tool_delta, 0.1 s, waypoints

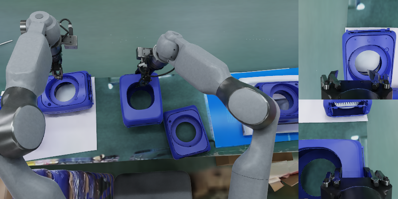R -59 971 409, -44 90 -7, -11 2 99, 49. L -368 894 424, -17 99 0, 14 2 -99, 74. Camera 1045, 0 95 32, 100 0 0

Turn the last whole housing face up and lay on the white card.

R524497461503508505458 L514523481503512501501
